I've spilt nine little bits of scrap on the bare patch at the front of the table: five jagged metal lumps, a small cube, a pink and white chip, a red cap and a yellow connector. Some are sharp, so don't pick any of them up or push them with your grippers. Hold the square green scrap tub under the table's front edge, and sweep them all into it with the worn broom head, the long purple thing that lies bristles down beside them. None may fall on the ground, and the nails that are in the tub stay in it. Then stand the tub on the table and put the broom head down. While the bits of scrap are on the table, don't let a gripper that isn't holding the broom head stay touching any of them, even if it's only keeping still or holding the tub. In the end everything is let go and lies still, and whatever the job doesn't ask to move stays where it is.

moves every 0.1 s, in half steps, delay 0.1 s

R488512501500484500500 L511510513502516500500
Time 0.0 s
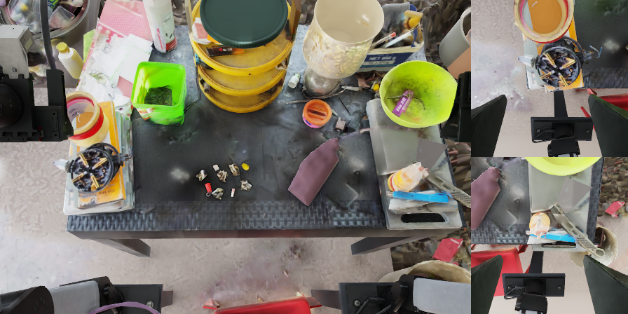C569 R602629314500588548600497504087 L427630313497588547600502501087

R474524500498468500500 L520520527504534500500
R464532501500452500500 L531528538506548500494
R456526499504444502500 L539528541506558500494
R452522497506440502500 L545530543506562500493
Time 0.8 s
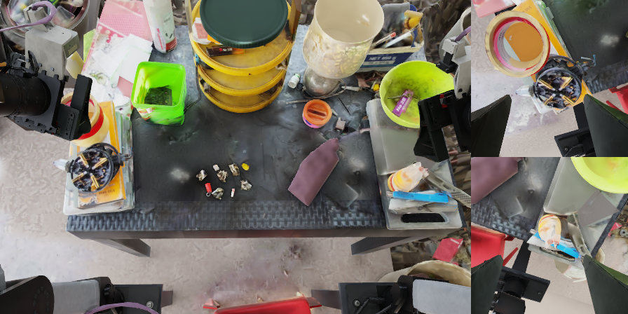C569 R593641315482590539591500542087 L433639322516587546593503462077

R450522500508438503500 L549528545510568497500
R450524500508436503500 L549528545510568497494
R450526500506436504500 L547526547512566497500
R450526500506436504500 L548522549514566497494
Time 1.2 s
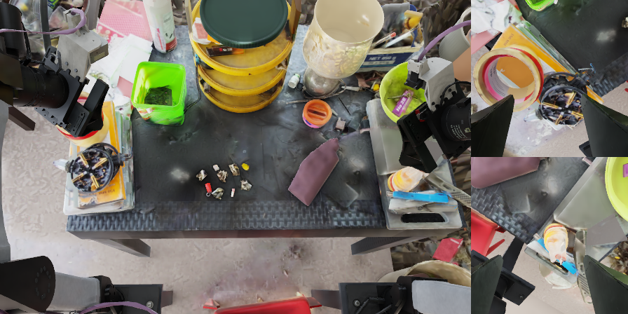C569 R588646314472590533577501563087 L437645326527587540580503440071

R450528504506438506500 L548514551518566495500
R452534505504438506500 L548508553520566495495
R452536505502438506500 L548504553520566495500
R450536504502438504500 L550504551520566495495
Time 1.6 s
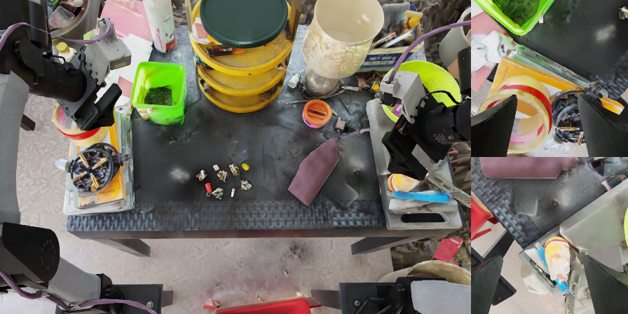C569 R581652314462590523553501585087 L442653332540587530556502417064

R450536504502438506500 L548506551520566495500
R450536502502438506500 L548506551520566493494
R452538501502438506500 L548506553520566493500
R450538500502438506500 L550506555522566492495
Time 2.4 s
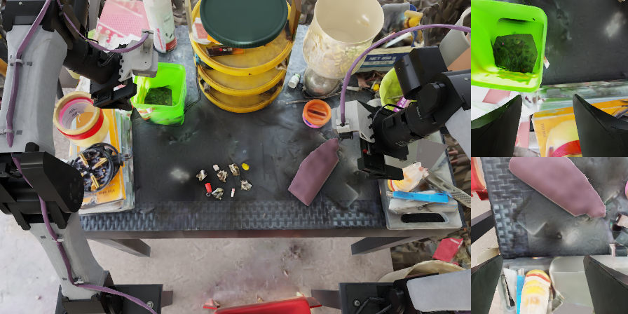C569 R567664315455589496499504600087 L449662344552585507504506400054

R452534497503440508500 L519476513513510491500
R452534497501440508500 L517478511511508491500
R454536497499440508500 L517478511509506491500
R454534501501440508500 L515482507508506493500
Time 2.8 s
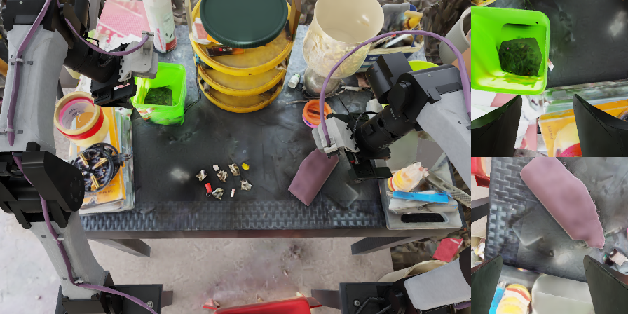C569 R562670314457589484474504596087 L450662345553585507500509400054

R452530505503440508500 L512490503504504496500
R452522507505442510500 L508498501
R459518511507448508500
R467514510507456508500
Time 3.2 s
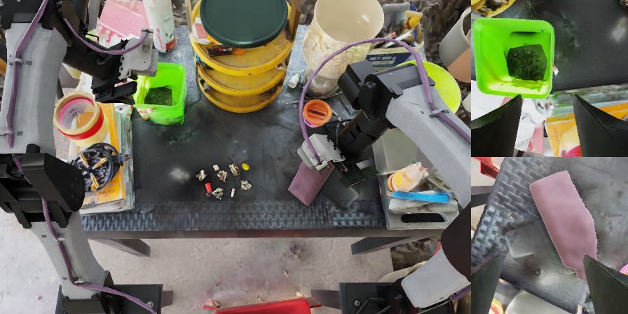C569 R555678312463587468445507583087 L452659346556583509498513401054

R477506510506470506500 L498506500
R481504509506474504500 L498506500
R483504509504476504500
R481508509504474502500
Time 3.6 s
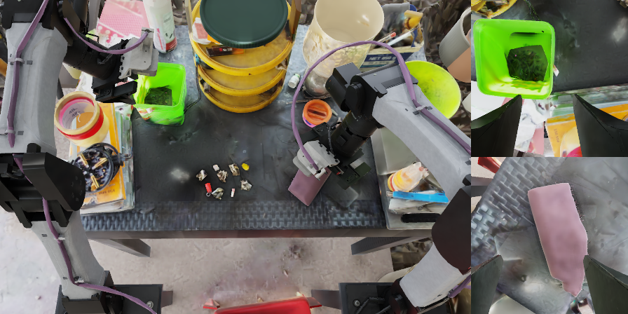C569 R552680312466587464434505575087 L452659346556582509498513401054

R481510509504474502500
R480508507504474502500
R482504507504478502500
R487502509504484502500
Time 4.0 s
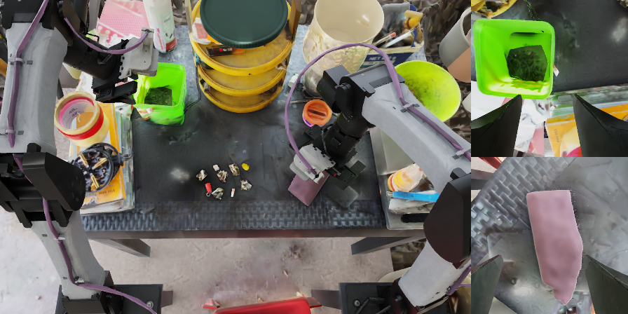C569 R550682312470587460427505568087 L452660346556582509498512401054

R489498509504488502500
R491496509502492502500
R492496507502494502500
R492496507502494502500
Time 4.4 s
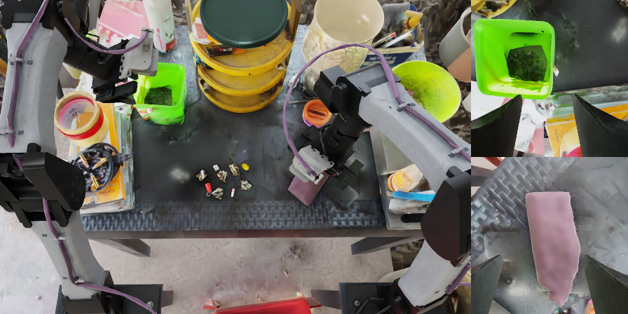C569 R549682312471587460424505565087 L452660346556582509498512401054

R492496507502494502500
R492498505
R494500502
hold
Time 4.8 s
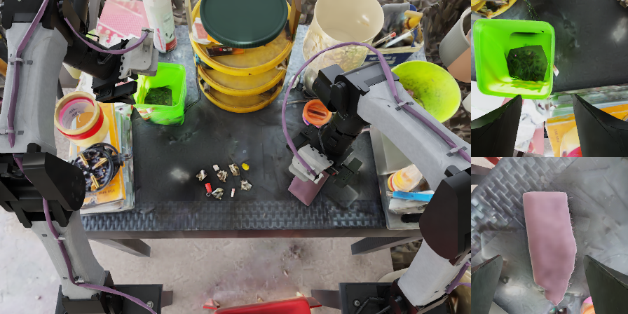C569 R548682313471587460423504564087 L452660346556582509498512401054

hold
hold
hold
R496514494498500502500 L506530500496504500500
R489530487496498502500 L512560503492508501500
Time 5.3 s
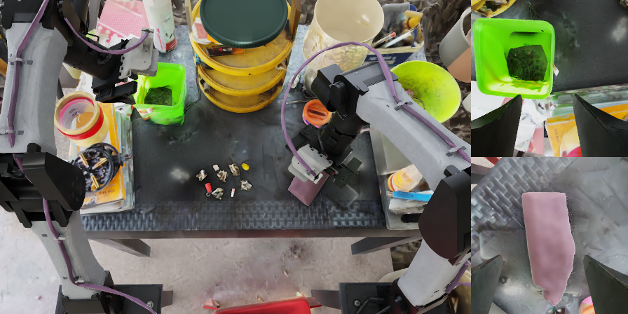C569 R548682313471587460423503563087 L452660346556583509498512401054

R489532485 L512560501492510501500
R488542473490498503500 L514564501494510500500
R486546473490498505500 L514566501496510500500
R484550471488500505500 L516566499496508500500
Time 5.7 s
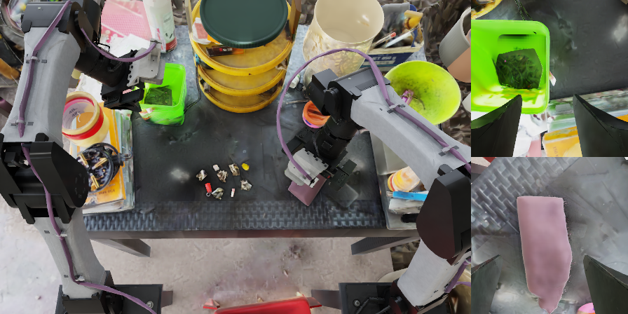C569 R546686313471587460421503561087 L453670346556583503494507400054

R484548469488500507500 L516564497498508500500
R488544471490500507500 L516562495
R490540473490500505500 L514558493
R492538474490500505500 L510534493
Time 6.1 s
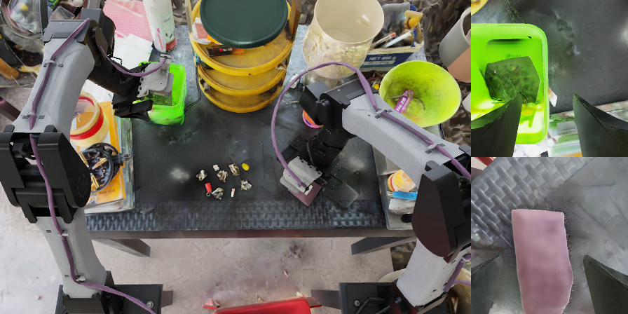C569 R545693311471586458420503560087 L455681346556583500491506401054

R492540474490500505500 L508512493
R494528476492500505500 L504498498502500500486
R494518478492502505500 L504496498502500500486
R495510482494502504500 L504494500502500500492
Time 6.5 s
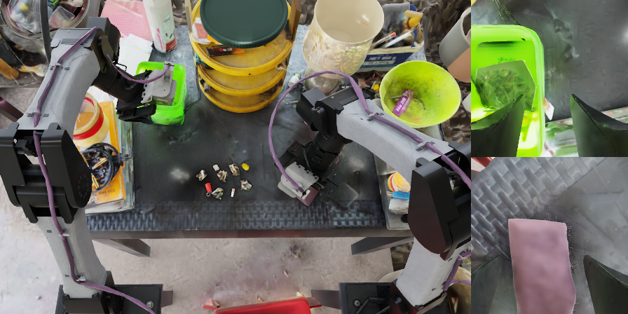C569 R544697309471585456420503559087 L455685345556583499491505401044

R497508484494502504500 L504494500
R497508484494502502500 L504494500
R497508484494502502500 L502494500
R497504488494502502500 L502492500502500500486
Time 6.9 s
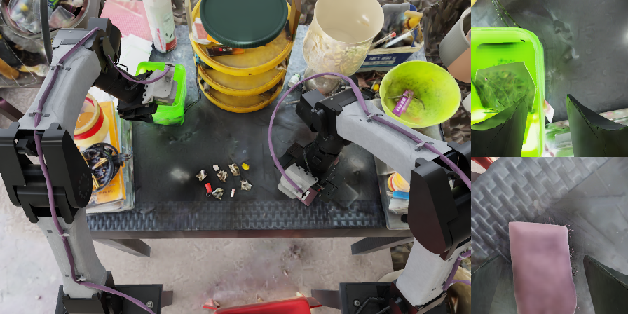C569 R544698308471584455420503559087 L456685345556583499490505401040

R497502492 L500492500502500500486
R500502496 L500490500502500500492
L500492500
L500492500
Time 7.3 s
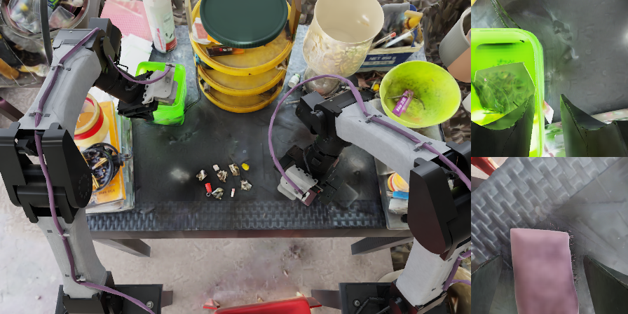C569 R543698307469583454420503560087 L456685345556583499490505401026

L500492500
L500492500502500500487
L500492500502500500487
L500496500500500500493
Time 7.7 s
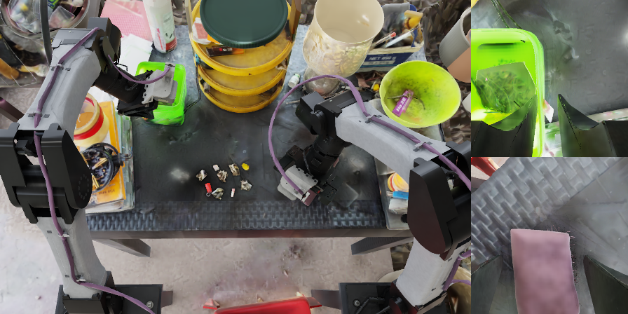C569 R543698307469583454420503560087 L456684345556583499490506401017

hold
hold
hold
L500500502500500500486
L500500502500500500486
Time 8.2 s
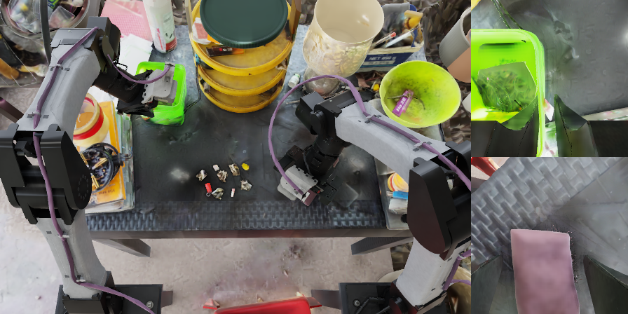C569 R543698307469583454420503560087 L456684345556583500490506401009

hold
hold
hold
hold
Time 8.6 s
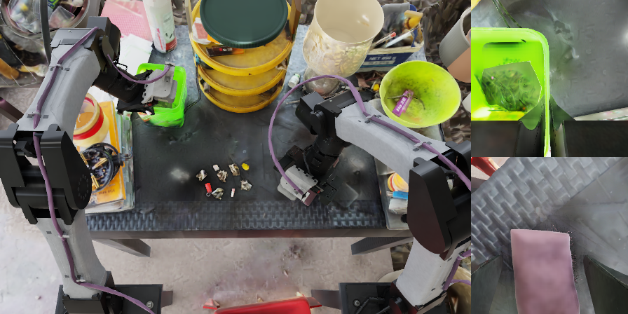C569 R543698307469583454420504560087 L456684345555583500490506401002

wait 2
L502478504
L504456504
L507444508
L509448509
L509460507
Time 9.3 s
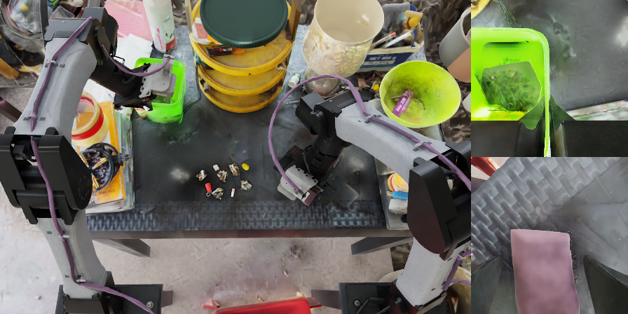C569 R543698307469583454420504560087 L456677345555584500490506401001

L506478506
L505486508
L504492504
L504492506
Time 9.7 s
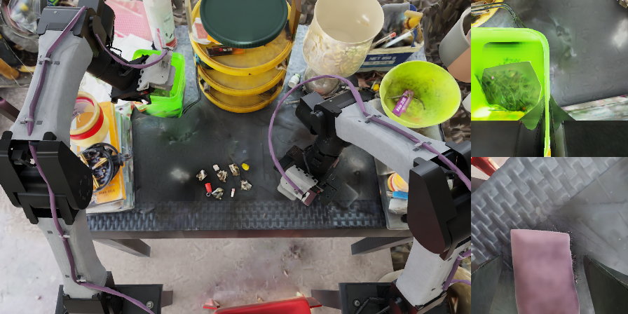C569 R543698307469583454420504560087 L457671345555584501490508401001

L504492506
L504494506
L504494506
L506496506
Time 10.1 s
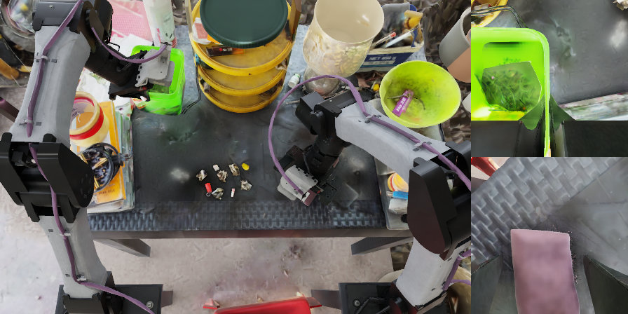C569 R543698307469583454420504560087 L457668346555584501490508401001

L504502506
L504508504
L502512504
L502512504
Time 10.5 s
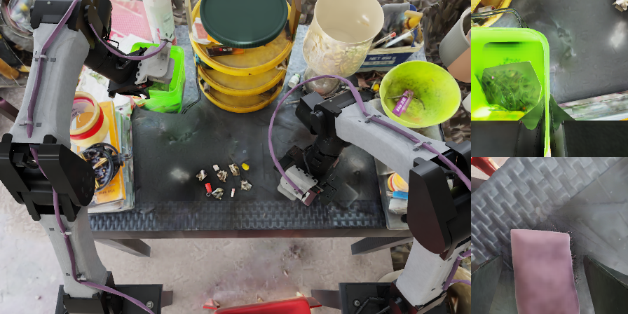C569 R543698307469583454420504560087 L457666346555584502490508401001

L502512504
L502512504
L504510502
L502504502
hold
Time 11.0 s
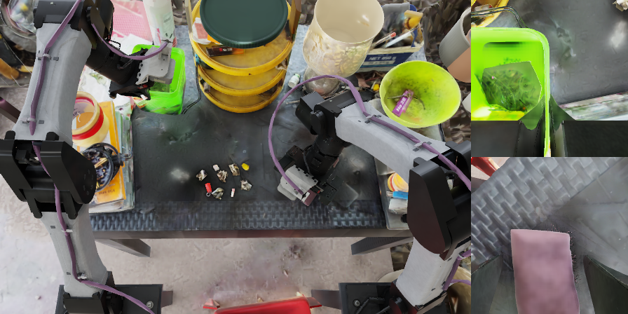C569 R543698307469583454420504560087 L457668346555584500490506401001

hold
hold
hold
R500500500502500500462 L522500476
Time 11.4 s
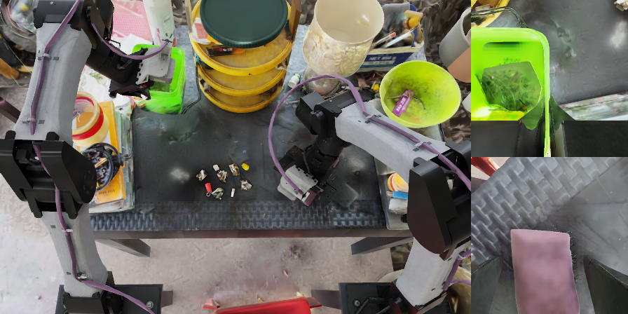C569 R543698307469583454420504560087 L457667346555584500490507401001

R500500500502500500462 L541500453
R500498500500500500479 L555496428
R500500500500500500486 L558474418
R500500500502500500486 L552464420506496498500
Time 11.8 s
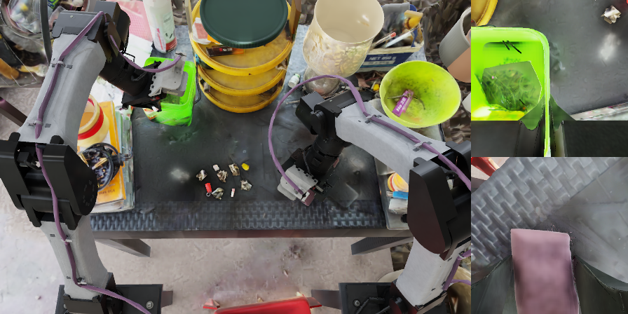C569 R543698307469583454420504560064 L464672340555583497489503401001

R500500500500500500486 L548470420504494500500
L544482417502494500500
L542488413500494500500
L536490413500492502500
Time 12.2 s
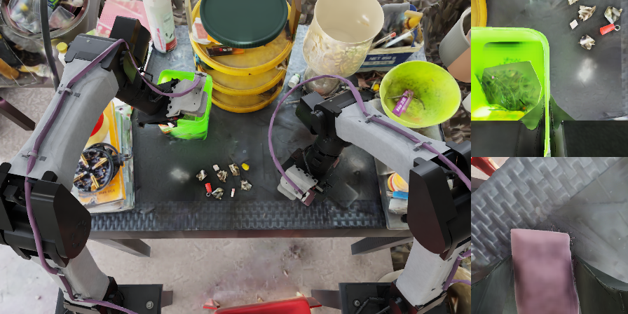C569 R543698307469583454420504560064 L474669328556583499488506401001

R492498503500508500490 L528490414500492502500
R484498503500516500490 L522492412500490502500
R476496504500522500490 L516494413500490504500
R470496502500526502490 L512496411500490504500
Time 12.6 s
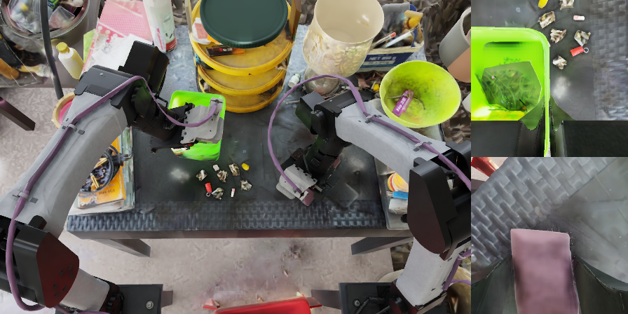C569 R543698307469583455422505563064 L481668315557582498489506401001

R466494500500526502490 L508498409502488504500
R464494499500526504490 L504502412502488504500
R462494497498526504490 L500502412502486504500
R460494495496526506490 L498506412500486504500
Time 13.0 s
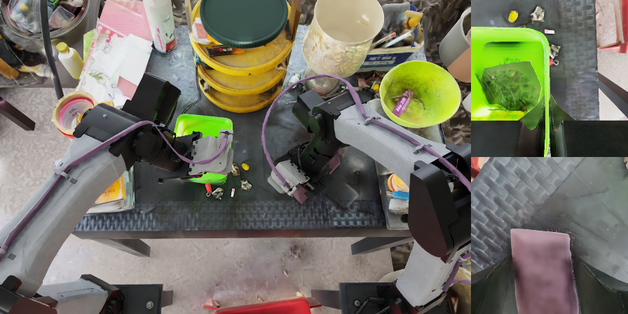C569 R540699309465585461431505572063 L485667301557582500491506401001

R459494493496526506490 L496508412500486506500
R457496491496526506490 L498508412500486506500
R457496489494528506490 L496510416502484506500
R459498487494526506490 L496512418502484504500
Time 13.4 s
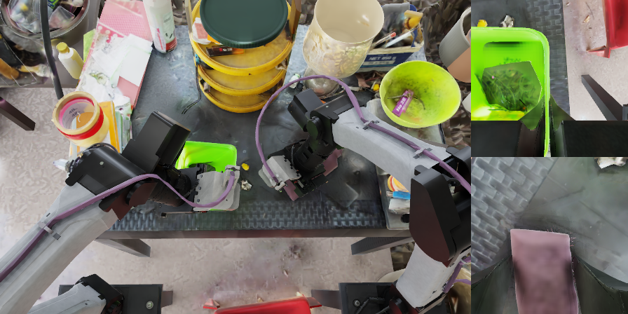C569 R537699311460586467441503581063 L487666285557582500492506400001

R467498484492518507520 L494516420502482506500
R476498480492510507520 L492520422502482506500
R480496479492504507515 L491524426502480506500
R485494487494502506500 L491530430502480506500
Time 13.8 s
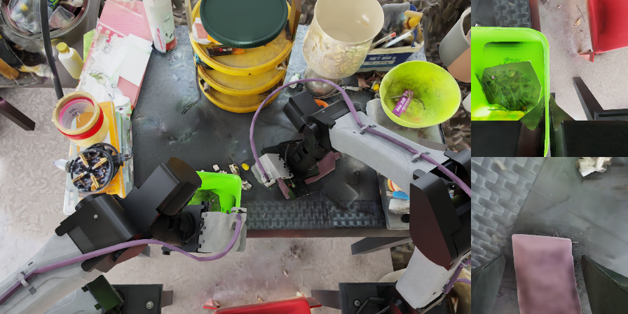C569 R534699311457585470449504586082 L490667270557582501493506400001

R485492491496502506500 L491534432502480506500
R485492491498500506500 L490536441502480506500
R487494493 L488530469504480506500
R492494495497500508500 L489528481506480504500
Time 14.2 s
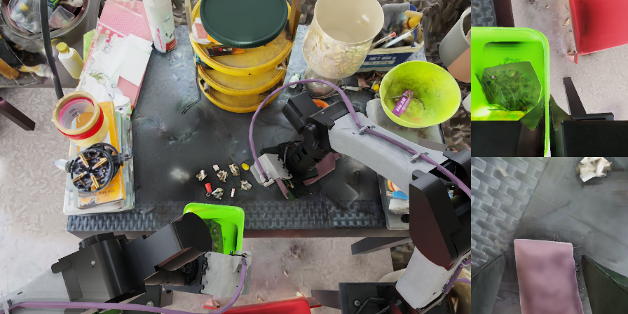C569 R533699310456584469450505586082 L491670255556583499493504400001

R496494498495500510500 L491526485508482503500
R498494500495500510500 L489526483508484501500
R500496502497500510500 L491524489508484501500
R504500506499498510500 L492522497508484501500
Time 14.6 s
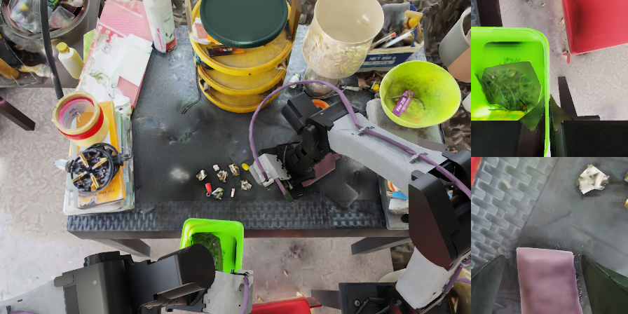C569 R531699309452582467450505586082 L491672250555584500494504400001

R506500504499498508500 L492520501508486501500
R506502504498496506500 L492520503510486499500
R504502504498496506500 L492520505510488499500
R504502506498498506500 L492518505510488499500
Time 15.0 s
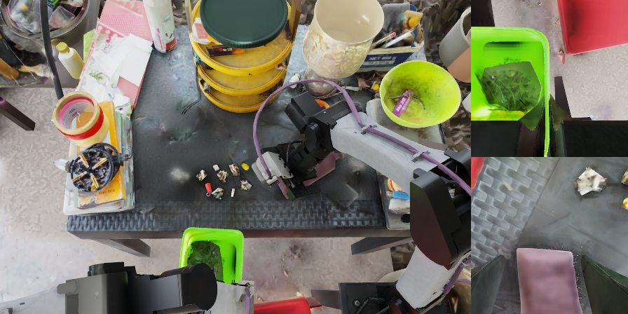C569 R531698309449579466450504586082 L491673246554584500495503400001

R506504506 L493518509510488499500
R504504504493498513500 L493516513510488499500
R502506500487496521500 L491514519510488499500
R498504500484496529500 L491512521510490499500
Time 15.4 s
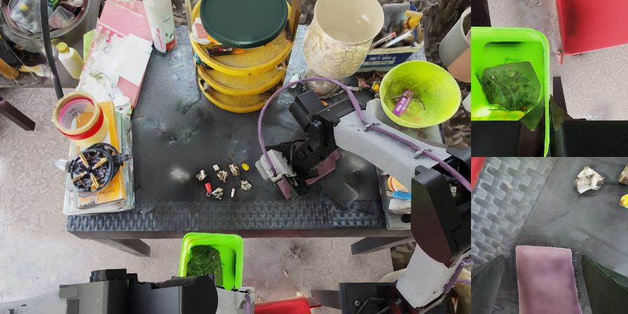C569 R532698309445576464449504586082 L492674243554584501497503400001

R494500502484496535500 L491512519510492499500
R488494503490496529500 L491512519510492499500
R486492507497498520500 L493510517508494499500
R487492509503498510500 L497506512506496500500
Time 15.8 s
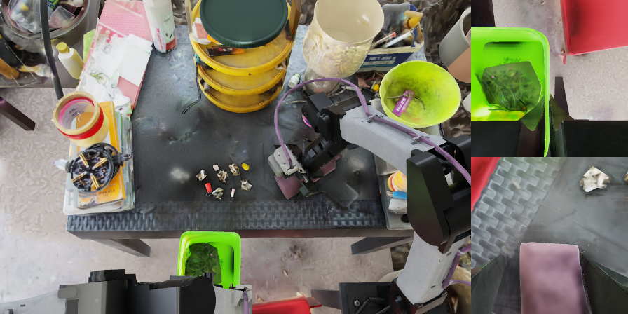C569 R533699308436564458449505586082 L491675245554584504499506400001

R491492509502498506500 L498502506
R493494511 L498500504
R495494510
R495496508
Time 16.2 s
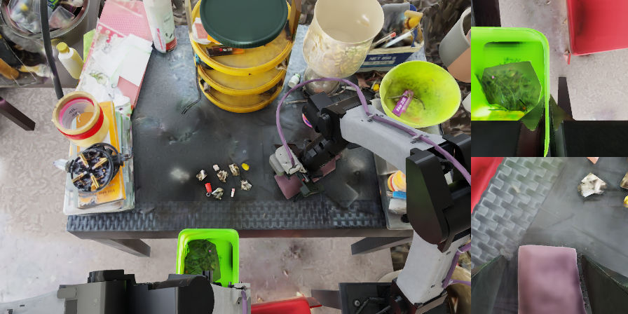C569 R532699309435562457448504585082 L491676246554584507501508400001

R498498506
hold
hold
hold
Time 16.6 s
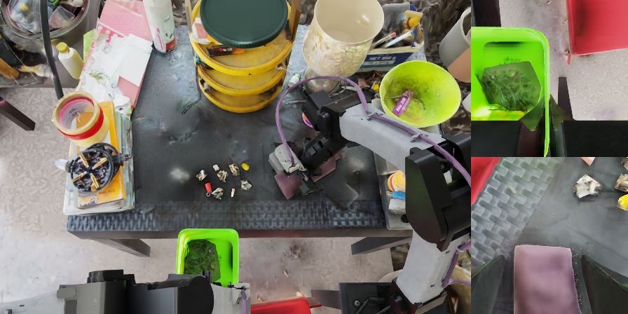C569 R532698310434562457447503585082 L491676246554584507501508400001

hold
R506500506
R513500509502498498500
R517502513
R523502518504496496500
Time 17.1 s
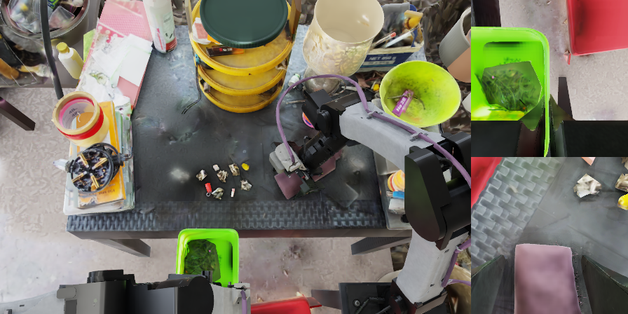C569 R532698310435562457447504585082 L491676246554584507501508400001

R519504515504496496494
R513506511506496496494
R508506505506496496500
R508506501504498496500
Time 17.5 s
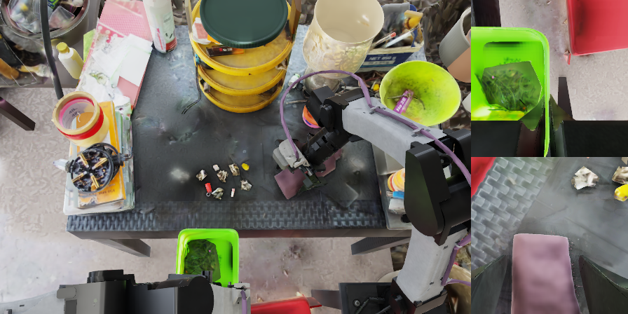C569 R534698312435562456446503584077 L491676246554584507501508400001

R508506501
R508506501
R508504501502498496460
R506504500502498498460
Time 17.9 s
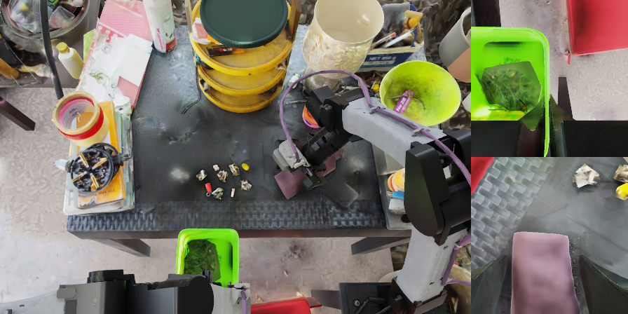C569 R534698312436563456446503584070 L491676246554584507501508400001

R504502500502500498460
R504504500500500498460
R504504500500500498460
R502504500
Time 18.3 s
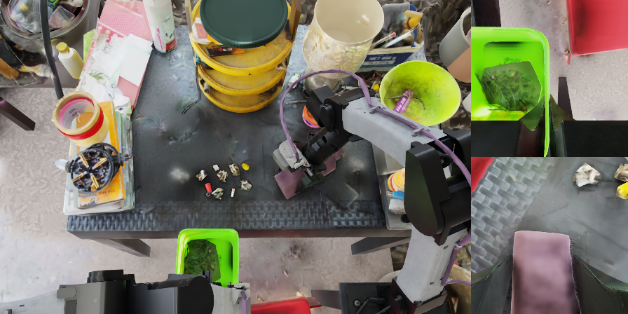C569 R534698312436563456445503584063 L491676246554584507501508400001

R502504500
R496476504
R488450507
R467432516502504500490
R446424526504510506490
R421436520502518506490 L500528500498500500500
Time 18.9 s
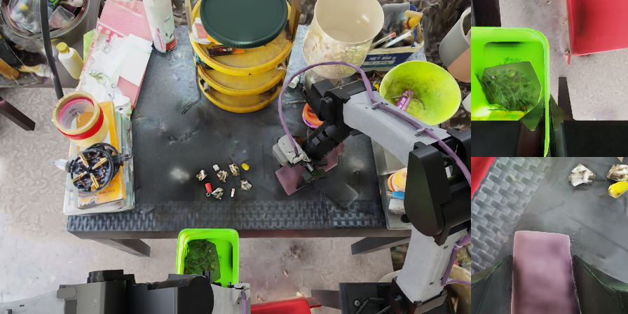C569 R534694314438565457446503584063 L491676246554584507500508400001

R407446515498524506490 L500554498496500500500
R401448513494528506490 L496572498494500502500
R399446511490532507490 L496574496492500503500
R399448511491534509490 L498570496492500501500
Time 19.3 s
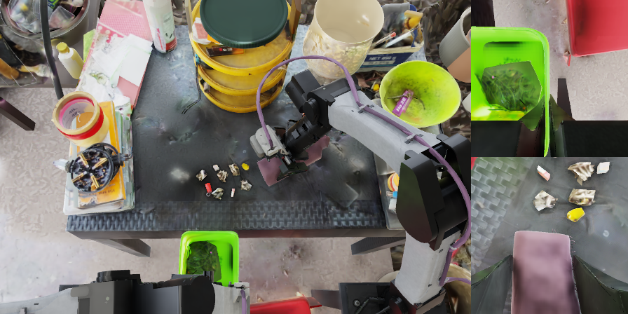C569 R522691319435567465452499588063 L491685246555584506501507400001

R398454507488534507490 L498570496490500501500
R424458497486528505490 L496552496492500503500
R424462501486526503490 L494554494492500505500
R418470508488526503490 L498560494492502503500
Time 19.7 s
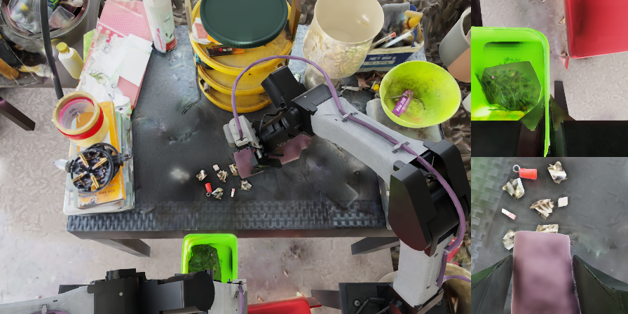C569 R508689322429566475465498594063 L491695246555583504501504400001

R405472517490528505490 L496572494490500505500
R426482503488522503490 L492558495492500507500
R428490503486522501490 L492556495492502505500
R421490512488522501490 L498558494492500501500
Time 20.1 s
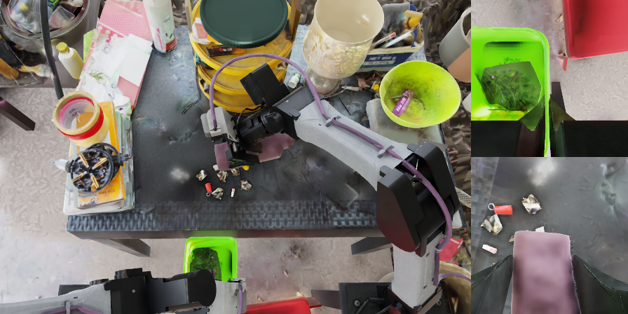C569 R498687325426565483474497597063 L490704246555584502501502400001

R405488519492524503490 L494572494490500505500
R424488507490518503490 L485560493491502509500
R424488507490520503490 L486550495490502507500
R419486516492520505490 L496542496492502503500
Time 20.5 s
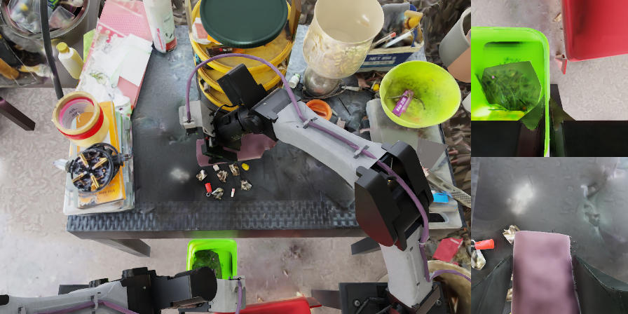C569 R486688329425566489485499599063 L490714246555583500501499400001

R405486521494522504490 L498546496492502503500
R422488508494516504490 L490538495492502507500
R428490505494516502490 L488526499494502506500
R432488507496516504490 L494514502
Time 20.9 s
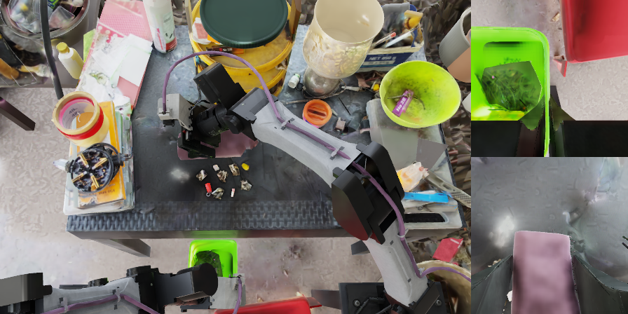C569 R475689332425566495493499600063 L491720246555583499501498400001

R434488509496516504490 L498508504
R442492502496512504490 L496508504
R450492500496510502490 L498508502
R460496495498508502490 L498506502
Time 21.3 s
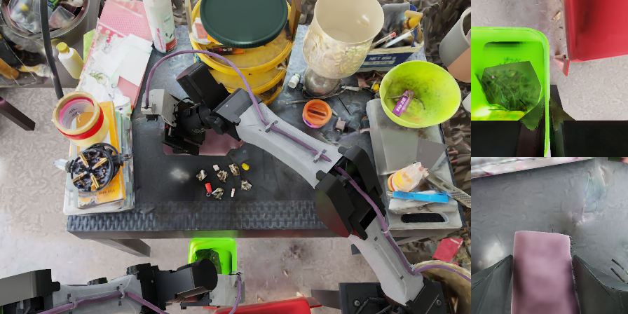C569 R466690336424566502501498600063 L490721247555584499501498400001

R465496492500506504490 L498504502
R469496490502504504490 L500502504
R469496490502502506490 L500502504
R471500488502502504490 L500502504
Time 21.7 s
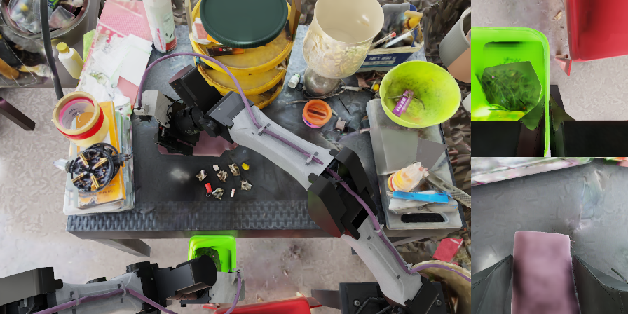C569 R463692337425566506504496600063 L490721249555584499501498400001

R471506486502502504490 L502502504
R475508486 L502502502
R481508481
R487508481 L506500500
